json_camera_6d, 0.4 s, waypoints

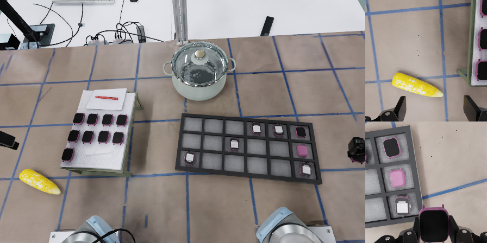R 533 101 606, 5 41 91, 97 19 -14, 38. L -525 72 588, 5 41 91, 100 3 -7, 74. Camera 813, -5 -41 -91
{"right": {"position": [0.533, 0.101, 0.606], "rotation": [0.231, -0.893, 0.387, 0.971, 0.190, -0.143], "gripper": 0.038}, "left": {"position": [-0.525, 0.072, 0.588], "rotation": [0.055, -0.910, 0.410, 0.997, 0.030, -0.069], "gripper": 0.074}}

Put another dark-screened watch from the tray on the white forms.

{"right": {"position": [0.446, -0.028, 0.627], "rotation": [0.194, -0.900, 0.391, 0.980, 0.155, -0.128], "gripper": 0.019}, "left": {"position": [-0.524, 0.071, 0.587], "rotation": [0.055, -0.911, 0.410, 0.997, 0.030, -0.068], "gripper": 0.074}}
